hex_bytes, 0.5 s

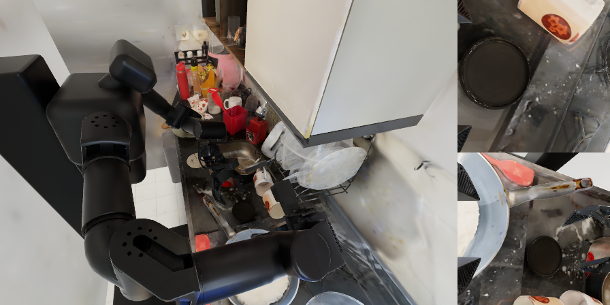R 105 633 323, -32 85 41, 90 13 43, 63. L 27 781 550, 43 80 -42, -70 0 -71, 103. Camera 837, 0 67 74, 100 0 0

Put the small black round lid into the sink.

80080080080080080061E7B87D9AB68117FF7E8001
